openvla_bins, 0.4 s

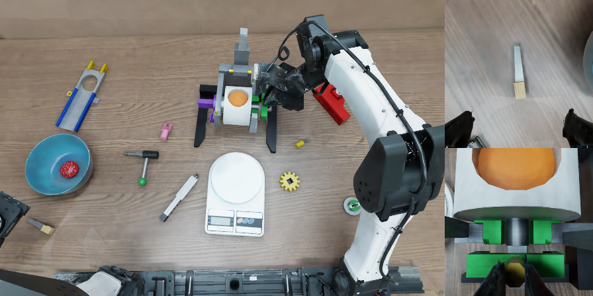R 115 -118 727, -50 27 82, 8 -93 35, 13. L -473 169 647, -21 22 95, 47 -83 30, 63. Camera 792, -1 -35 -94

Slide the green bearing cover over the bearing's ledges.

125 128 127 128 128 128 0 128 128 128 128 128 128 178
